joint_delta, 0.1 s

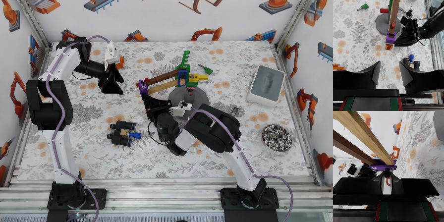R joints 55 128 51 77 40 89, 375 68 95, 97 24 -1, 0 -5 -100, 16. L joints -1 122 104 -73 60 79, 406 167 139, -1 -88 -48, -98 -10 19, 59. Camera -177 -3 948, 50 -1 -87, 0 -100 1

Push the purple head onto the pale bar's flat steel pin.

R500500500500500500484 L486484477544494547501
